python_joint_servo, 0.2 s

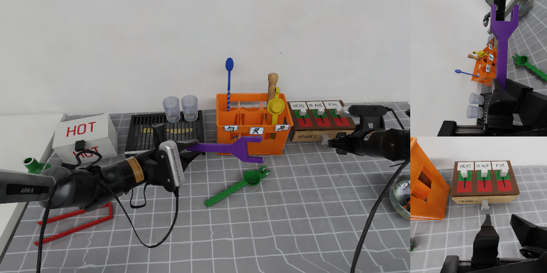R joints -3 107 -50 0 -3 0, 435 -327 71, 65 -3 -76, -5 -100 0, 46. L joints -14 103 -35 47 -55 36, 356 73 162, 59 -77 -26, -53 -12 -84, 18. Camera 11 35 589, 66 2 -75, 0 -100 -3
right.servo_j([-0.059, 1.860, -0.875, -0.003, -0.056, 0.004])
right.gripper.move(0.046)
left.servo_j([-0.248, 1.798, -0.609, 0.828, -0.964, 0.624])
left.gripper.move(0.018)

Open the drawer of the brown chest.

right.servo_j([-0.028, 1.887, -0.866, 0.062, -0.136, -0.049])
left.servo_j([-0.256, 1.798, -0.607, 0.823, -0.963, 0.628])
left.gripper.move(0.000)
